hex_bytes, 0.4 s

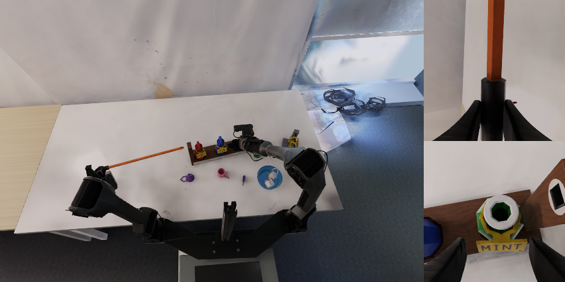R 126 944 551, -5 85 52, 100 0 10, 58. L -524 912 401, -14 43 89, 12 90 -42, 20. Camera 1031, -2 86 52, 100 3 0

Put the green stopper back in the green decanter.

7259A57018AD7636BE79C800800800800800800FFF
